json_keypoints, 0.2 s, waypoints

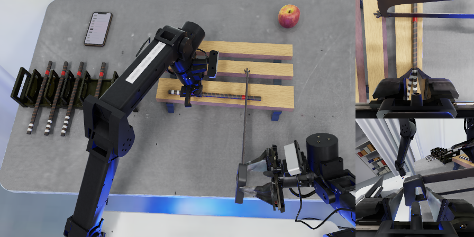R 156 -85 133, -4 97 -22, 92 -5 -38, 56. L 417 30 83, -5 -28 -96, -100 8 3, 12. Camera -16 0 863, 41 10 -91, 5 -99 -9
{"right": {"points": [160.8, -201.7, 160.4, 120.6, -83.0, 147.9, 191.1, -86.7, 119.0]}, "left": {"points": [422.7, 63.8, 198.0, 400.9, 31.1, 83.5, 432.9, 28.5, 82.7]}}

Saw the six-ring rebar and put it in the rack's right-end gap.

{"right": {"points": [163.8, -200.8, 163.0, 145.3, -82.9, 141.7, 178.6, -85.2, 129.5]}, "left": {"points": [424.5, 61.4, 196.7, 409.9, 27.7, 82.0, 429.8, 26.0, 81.7]}}
